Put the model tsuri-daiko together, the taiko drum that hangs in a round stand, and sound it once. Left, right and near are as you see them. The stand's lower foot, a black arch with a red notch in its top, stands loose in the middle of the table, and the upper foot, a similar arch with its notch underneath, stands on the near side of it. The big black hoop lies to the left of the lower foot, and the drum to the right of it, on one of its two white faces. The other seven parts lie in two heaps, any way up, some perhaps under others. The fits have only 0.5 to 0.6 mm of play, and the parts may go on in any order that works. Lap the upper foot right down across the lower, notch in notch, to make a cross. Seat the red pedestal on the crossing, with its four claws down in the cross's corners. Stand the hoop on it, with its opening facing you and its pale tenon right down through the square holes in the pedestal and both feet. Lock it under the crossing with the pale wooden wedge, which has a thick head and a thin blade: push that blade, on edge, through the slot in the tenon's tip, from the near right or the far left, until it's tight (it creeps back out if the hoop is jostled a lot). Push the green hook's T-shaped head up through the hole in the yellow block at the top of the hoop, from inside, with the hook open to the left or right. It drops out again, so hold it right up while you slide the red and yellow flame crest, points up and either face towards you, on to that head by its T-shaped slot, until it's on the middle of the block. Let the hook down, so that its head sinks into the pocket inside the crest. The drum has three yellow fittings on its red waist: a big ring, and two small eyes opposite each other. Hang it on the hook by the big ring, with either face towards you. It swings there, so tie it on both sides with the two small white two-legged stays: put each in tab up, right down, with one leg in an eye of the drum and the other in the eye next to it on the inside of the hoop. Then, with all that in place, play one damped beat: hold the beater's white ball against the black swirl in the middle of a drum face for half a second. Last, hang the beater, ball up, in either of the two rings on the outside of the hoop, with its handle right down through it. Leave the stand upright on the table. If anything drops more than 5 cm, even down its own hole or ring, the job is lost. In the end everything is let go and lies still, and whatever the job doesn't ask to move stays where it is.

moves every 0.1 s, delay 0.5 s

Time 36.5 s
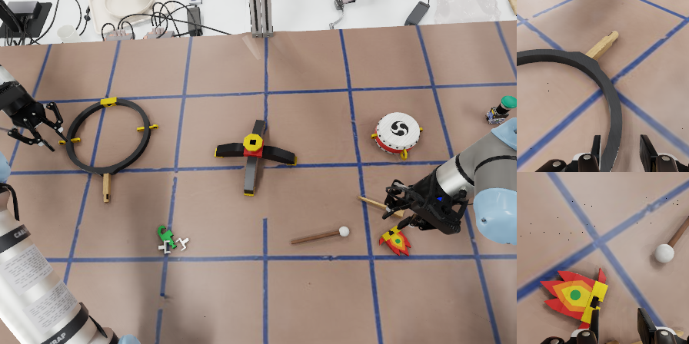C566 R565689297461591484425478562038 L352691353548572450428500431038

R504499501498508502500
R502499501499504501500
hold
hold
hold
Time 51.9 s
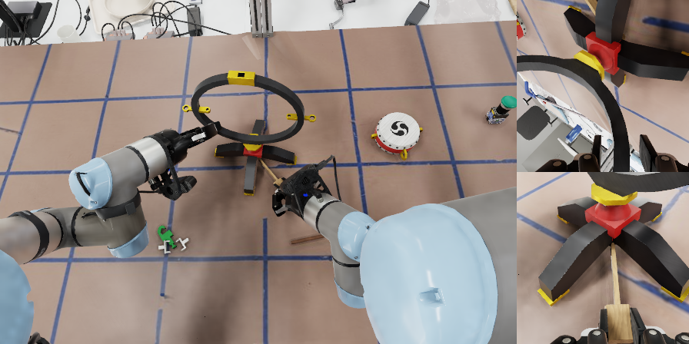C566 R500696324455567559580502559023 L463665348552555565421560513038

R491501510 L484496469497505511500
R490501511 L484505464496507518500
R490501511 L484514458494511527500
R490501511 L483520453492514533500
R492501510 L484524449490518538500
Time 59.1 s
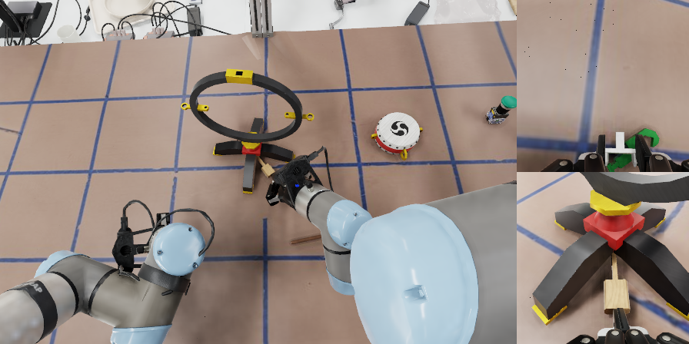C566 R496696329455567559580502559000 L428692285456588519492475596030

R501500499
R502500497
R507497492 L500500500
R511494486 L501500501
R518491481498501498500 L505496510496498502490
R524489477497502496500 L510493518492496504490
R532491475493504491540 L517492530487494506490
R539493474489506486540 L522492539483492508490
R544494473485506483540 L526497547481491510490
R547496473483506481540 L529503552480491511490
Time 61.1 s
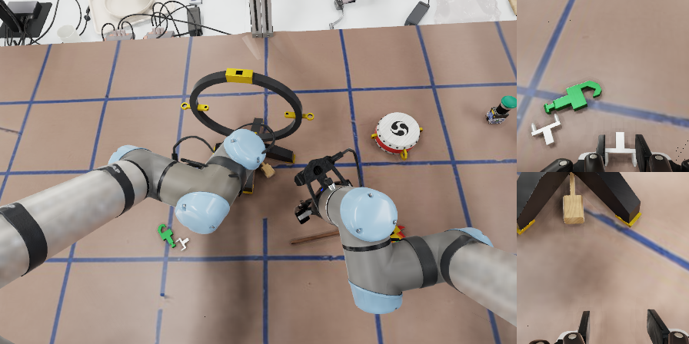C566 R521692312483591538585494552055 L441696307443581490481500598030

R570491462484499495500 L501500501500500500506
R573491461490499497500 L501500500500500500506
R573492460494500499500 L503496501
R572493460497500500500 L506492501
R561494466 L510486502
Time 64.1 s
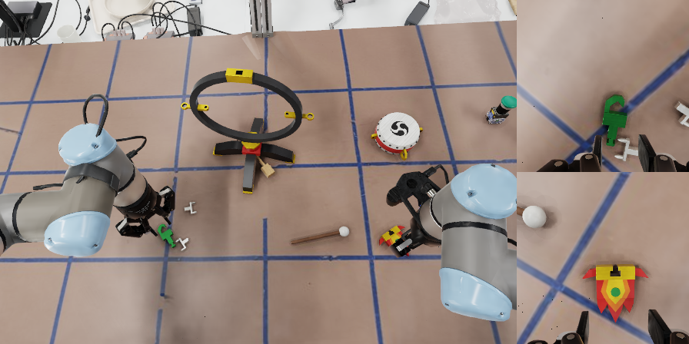C566 R569686284499600500584501554056 L430687294507599484574505567036

hold
hold
hold
hold
hold
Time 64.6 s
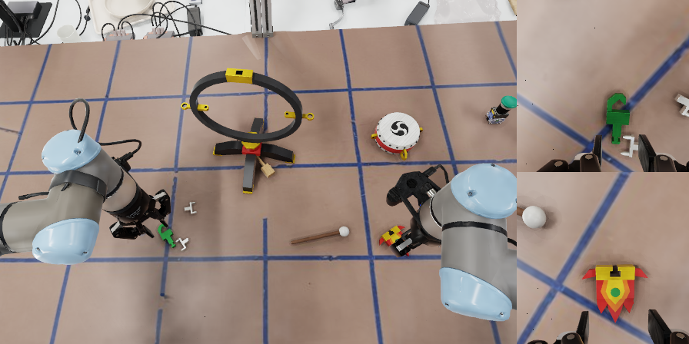C566 R569686284499600500584501554056 L429686293511598486579500562036

R499504502 L500505501
R498508503 L499509502
R497518506 L498520505500502500500
R495527508 L497529506500504500500
R495533507 L498534506499504500500
R495535506 L498536504499504500500
R496531503 L500532502
R497526501 L501527500
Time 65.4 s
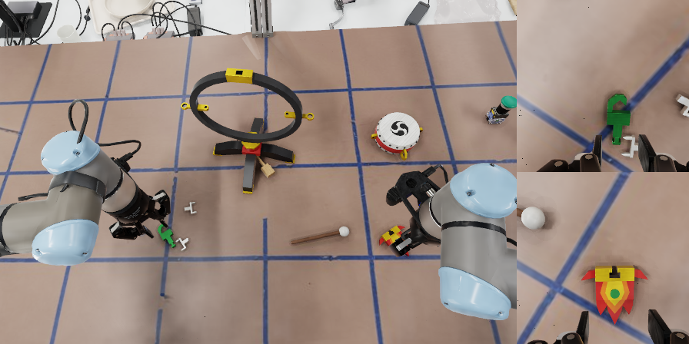C566 R569687285499600500584501554056 L429687293511598487579500561036

R498519500 L501520499
R499514499 L501514498
R500509499 L501509499
R500505499 L500505499
R500503499 L500503499
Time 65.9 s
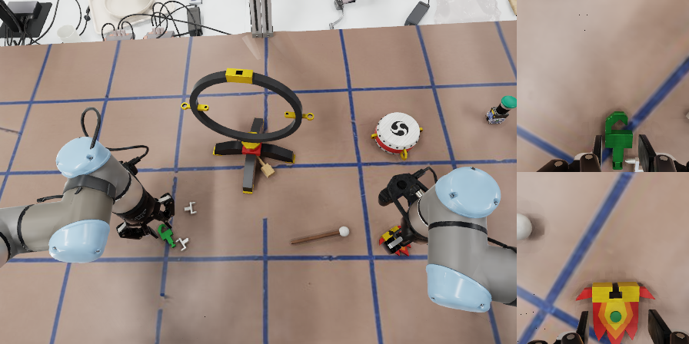C566 R568696287499600500584501554056 L428696294511598486581500559036

hold
R500501499500500499460 L500501500500500500463
R500501499500500499460 L500501500500500500463
R500500499500500499460 L500501500500500500463
hold
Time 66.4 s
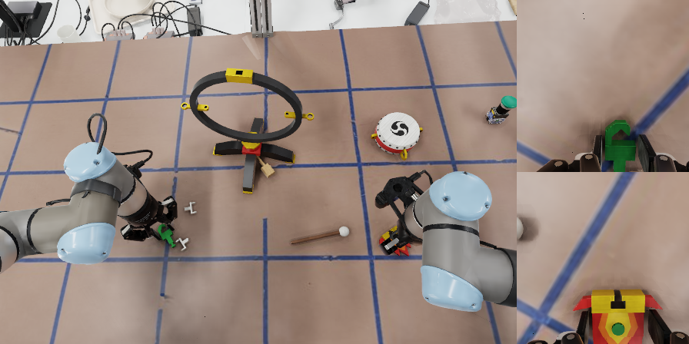C566 R568699287499600500584501554056 L429700294511598485581500558036

R499498500500500500460 L500499500500500500472
R499497500500500500460 L500497500500500500472
R499491500500500501460 L500491500500500500472
R500484500500500500460 L500485500
R500482501 L500482501
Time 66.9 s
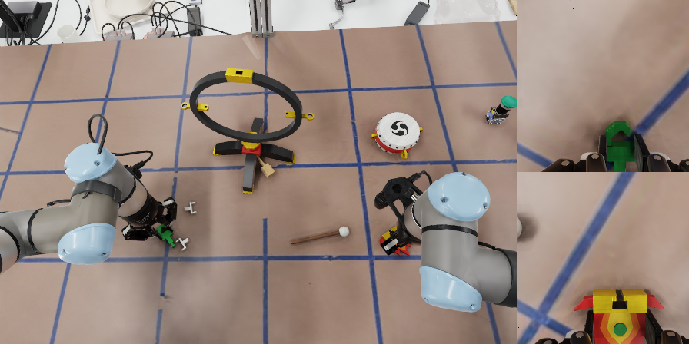C566 R568700287500600500584500554045 L429700294511598485581500558028

R500482501 L500481501
R500486502 L500485501
R500490502 L500489501
R500494502 L500493501
R501496502 L500495502
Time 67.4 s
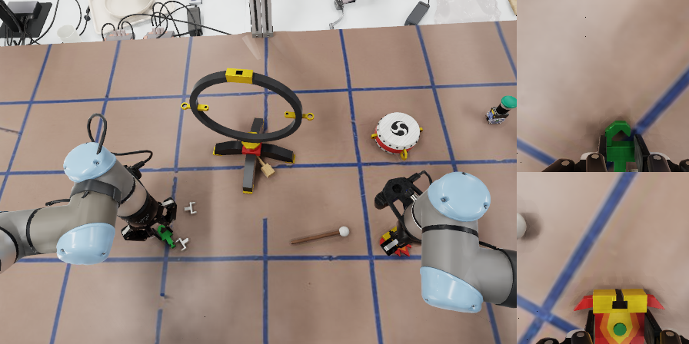C566 R568698287500600500584500554044 L429699294511598485581500558028

R501498501 L500497502
R501498501 L500498502
R501498501
hold
hold
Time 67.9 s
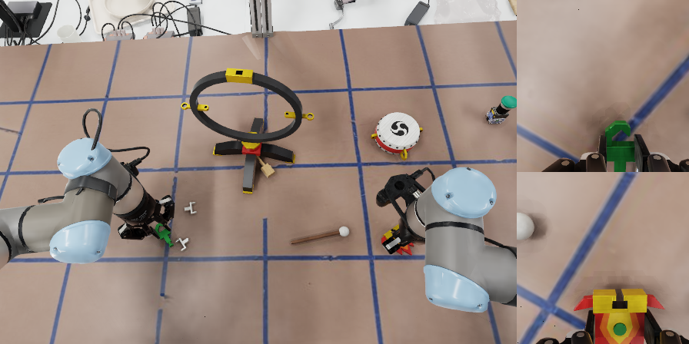C566 R568695287500600500584500554044 L429695294511598485581500558028

hold
hold
hold
R499501502500497500490
R498501505500495500490
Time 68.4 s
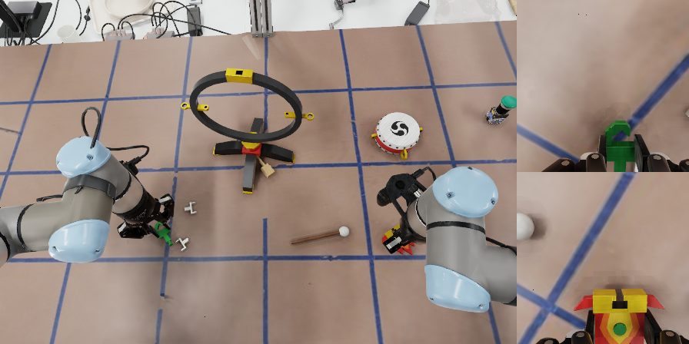C566 R568694287500600500584500554044 L429695294511598485581500558028

R495501516500486500490
R492501525500478500490
R488501536500469500490
R486500544500462500490
R484500549499457500490
R484501552499455500490
R484504551499455500490
R484506550499456500490
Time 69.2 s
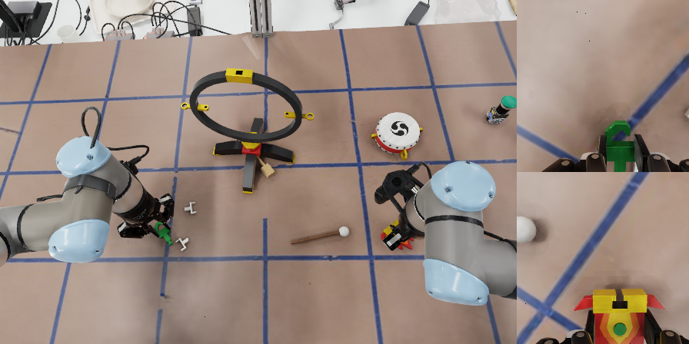C566 R567694290500600500579500562044 L429695294511598486581500558028

R487512541500463500490
R489516533500471500490
R492516521500481500490
R495515513500488500490
R497510506500494500490
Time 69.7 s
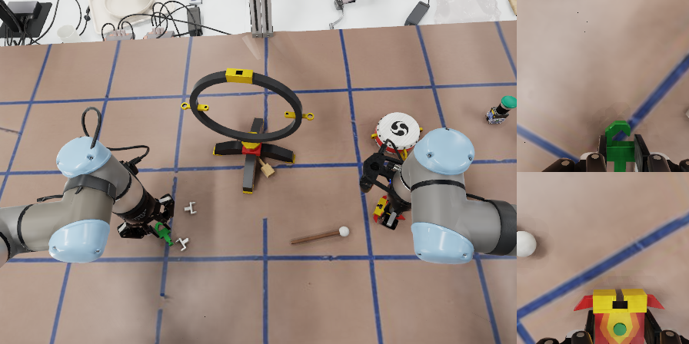C566 R563694305500600500546500589044 L429695294511598485581500558028

R498507503500497500490
R499504501
R499503500
R499502500500500500514
R499501500500500500506
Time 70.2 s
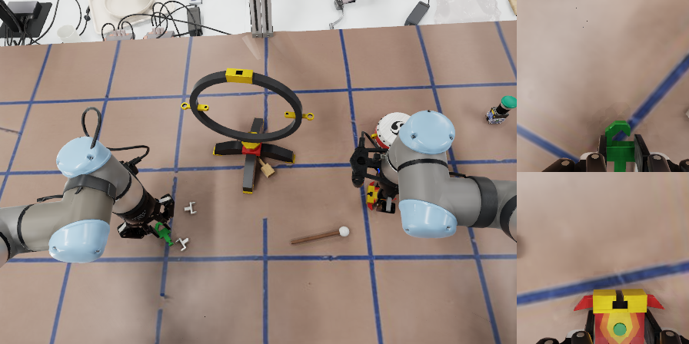C566 R561698314500600500519500598044 L429695294511598485581500558028

R499501500500500500506
R499501499500500500506
R500501499500500500506
hold
hold
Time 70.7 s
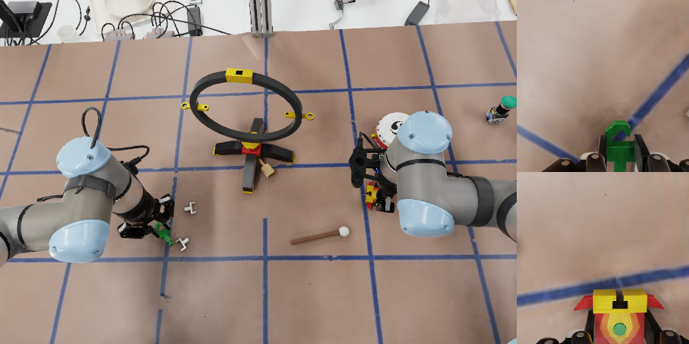C566 R561699315500600500517500598044 L429695294511598485581500558028

hold
hold
hold
hold
hold
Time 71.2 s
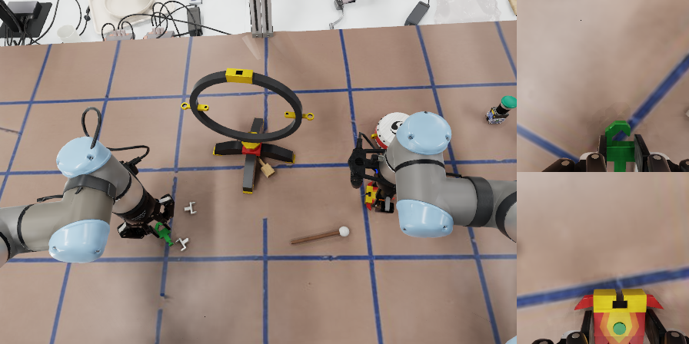C566 R560699315500600500517500599050 L429695294511598485581500558028

hold
R500497501
R500495501
R500487501
R500480501
R500477501500504500500
R500475501499508501500
R500480501498519503508
R501485501498528505508
R501489501497536507508
R502492500497541508508
R502494500496544508500
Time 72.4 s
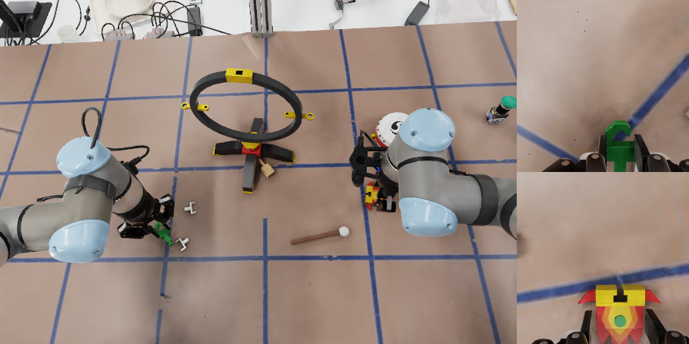C566 R561696314500600499518501598050 L429695294511598485581500558028

R502495500495545508500
R502495501494546508500
R502495501493546508500
R502495501493546508500
R502495501492546508500
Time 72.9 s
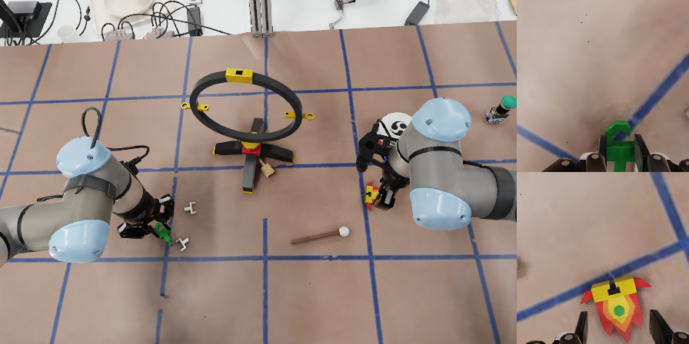C566 R561692314494600498545505589058 L429695294511598485581500558028

R502495501491546508500
R502496501491546508500
R502496501490546508500
R502496501489546508500
R502496500488546508500
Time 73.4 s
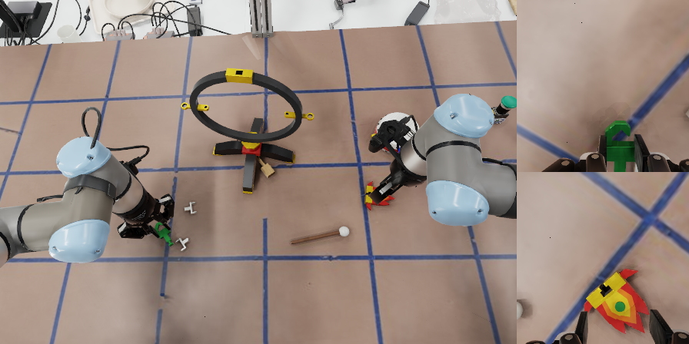C566 R561691314484599497580515558058 L429695294511598485581500558028

R502496499488545508500
R502496499487545508500
R502496500487545508500
R502496500486545508500
R502496500485545508500
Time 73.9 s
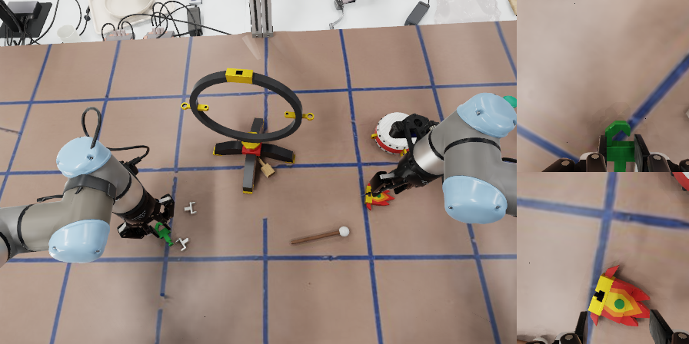C566 R562689314474597498596526512058 L429695294511598485581500558028

R502496500484544508500
R502496500484544509500
R502496500483544509500
R502496500483544509500
R502496500482544510500
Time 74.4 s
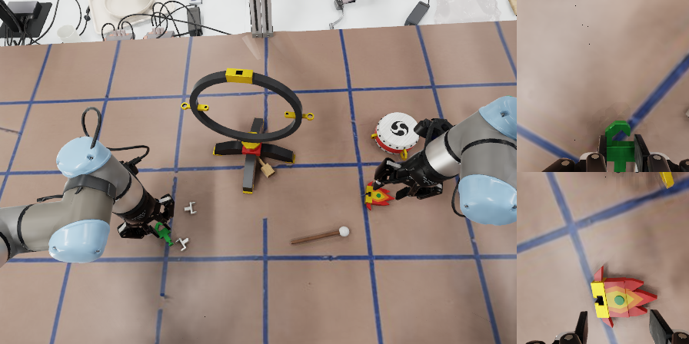C566 R563688314465594499587532464058 L429695294511598485581500558028

R502496500481543510500
R502496500481543510500
R502496500480543511500
R502495500480542511500
R502495500479542511500
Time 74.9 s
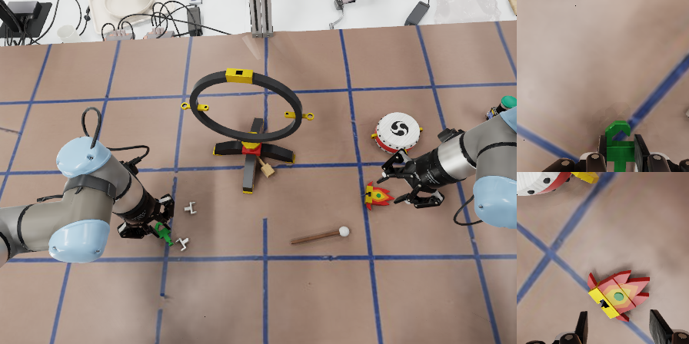C566 R563687314457590502558530424058 L429695294511598485581500558028

R502496500481536510500
R501497500484531509500
R501498500489521506500
R500498500493513504500
R500499500496507502500
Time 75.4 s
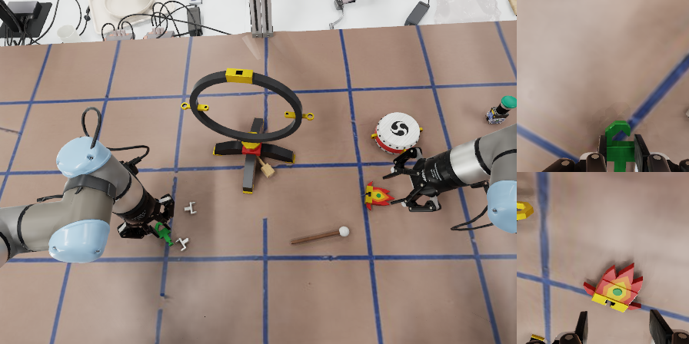C566 R564686314448585506515516402058 L429695294511598485581500558028

R500499500498504501500
hold
hold
hold
hold
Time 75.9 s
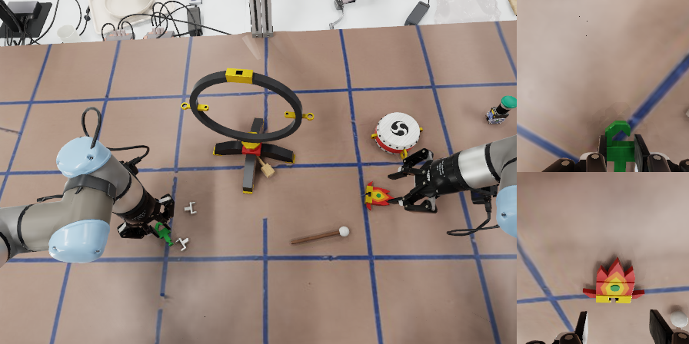C566 R564686314444582509486501401058 L429695294511598485581500558028

hold
R499504500 L502498501501499500490
R498509500 L503497502503497501490
R495519501 L509491507508490502490
R492529501 L514485512513484504490
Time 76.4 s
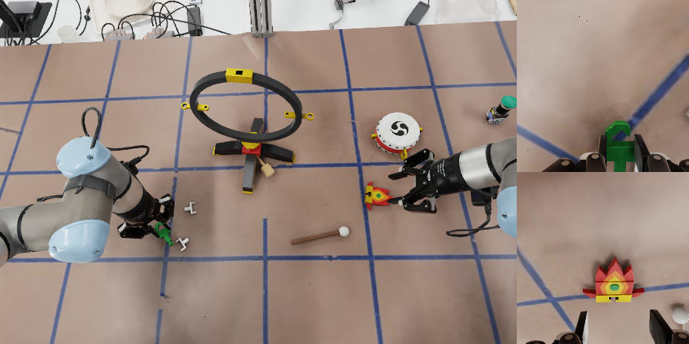C566 R564685314443582510483500402058 L429695294511598485581500558028

R489533502500501500500 L520479516518477504490
R487534502 L524474520522472503490
R487529502 L527471523524468501490
R487524501 L529469524526466499490
R490517501 L530468525527465495490
R492512500 L530467525527465493490
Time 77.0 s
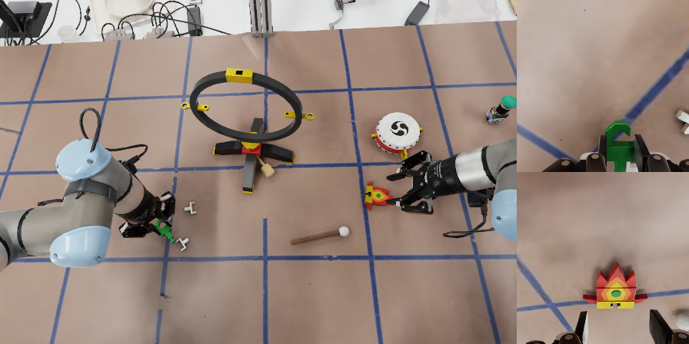C566 R564689315443582510482500402058 L430693296510599492577498564028

R495507500 L531467525528466489490
R497505500 L530467524528467487490
R498503499 L530467524527468483490
R498502499 L530467524527469481490
R499501499500499500460 L530468523526471478490
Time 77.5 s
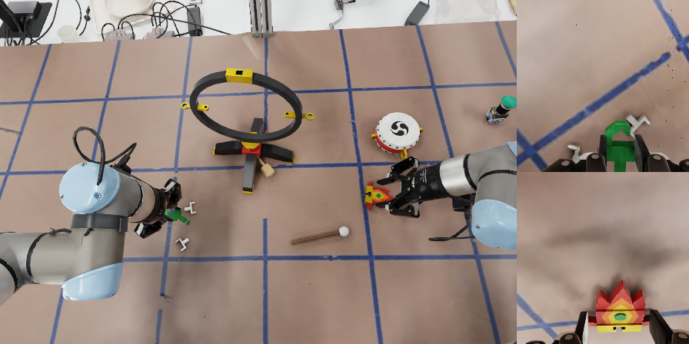C566 R560697315444582511481500402058 L438684303507598520553479582028

R499501500500500500460 L529468523526472476490
R500500500500500500460 L529469522525474473490
L529469522525476471490
R500498500500500500460 L529469522524478469490
R500497500500500500460 L529469522524479467490
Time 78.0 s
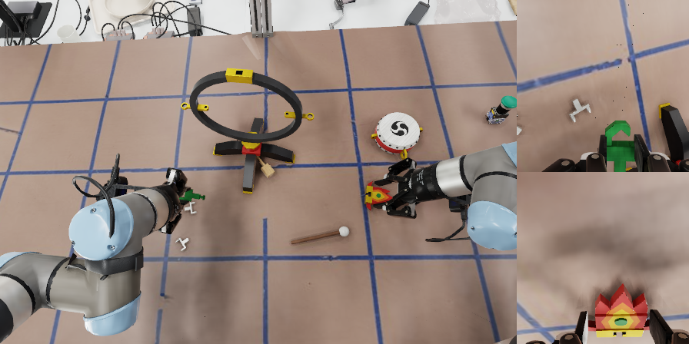C566 R559698315444582511481500402058 L448674311508586550518449584028

R500490500500500500460 L529469522523481465490
R500484500500500500460 L529469522522483463490
R501482501 L529468522522486461490
R501481501 L529468522522488459490
R501486501 L529468522521490457490
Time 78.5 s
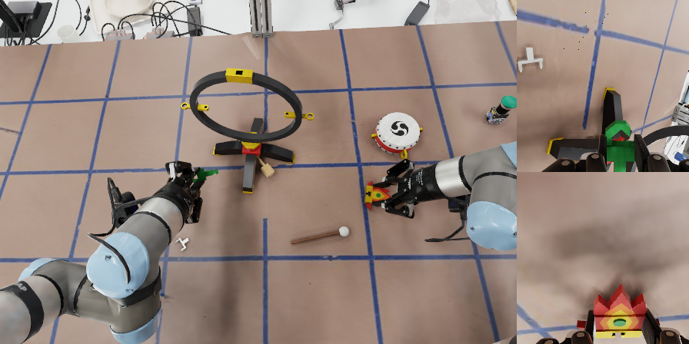C566 R559698315444582511482500402044 L457664319514567573479430568028

R501490501 L530467522521492456490
R501494501 L530468522520495454490
R501496501 L530468522519497454490
R501497501 L529469521518500453490
R501498501 L529469521518502453490
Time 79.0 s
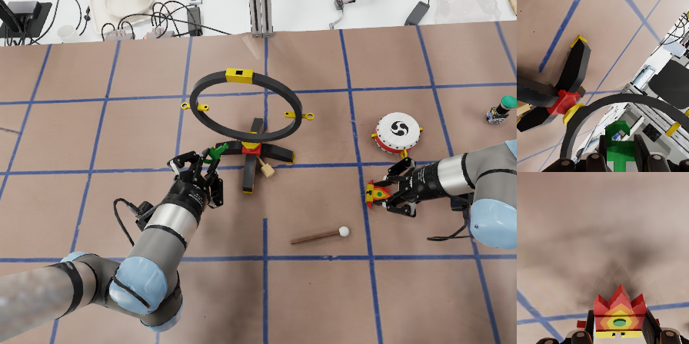C566 R559695315443582510482500402044 L466654326521541589441433544028

R501499501 L528471523517503455490
L527472526516502457490
L522479531514496467490
L517484536511491475490
L512491532507488484490
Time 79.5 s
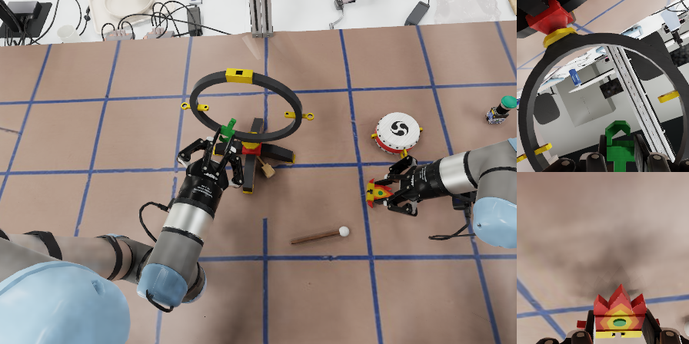C566 R559693315443582510482500402044 L475644333527510596413461529028

L508496528504488491490
L505499519501491495490
L503501512500494498490
L501501506500497499490
L501502503
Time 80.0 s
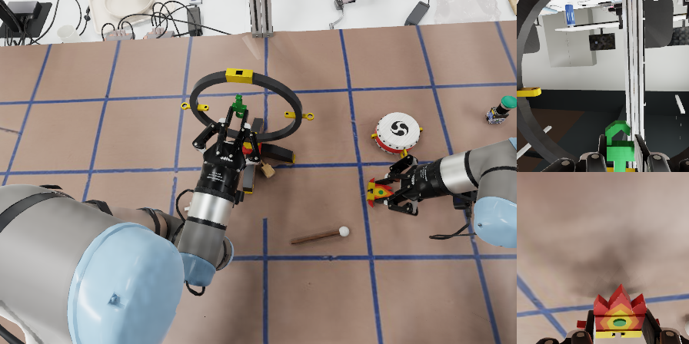C566 R559693315444582511482500402044 L482636341525484596403494524028

L500502501
L500502501
hold
hold
hold
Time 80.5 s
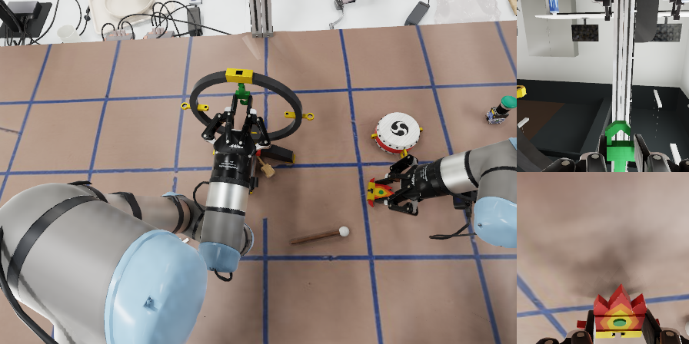C566 R559693315444582511482500402044 L484635347515481597401500515028

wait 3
R498495501501497498490
R495490501503495496490
R487475503508487491490
R481461505514480486490
R473447507519472481490
R468437508522467477490
R464431509525464475490
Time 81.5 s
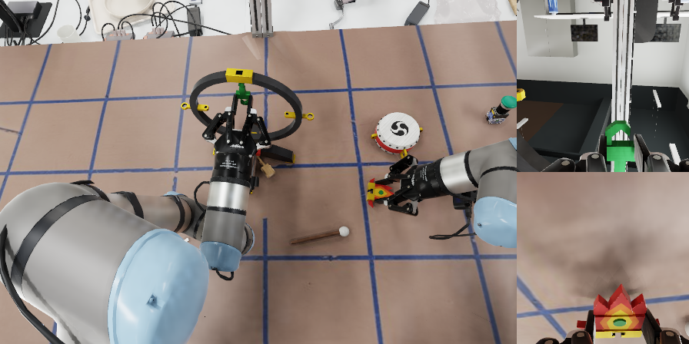C566 R559693315444582510482500402044 L484635347515481597401500515028

R461427509526462474490
R459426509527461473490
R458425510528461473490
R457425510529461473490
R457425511530462473490
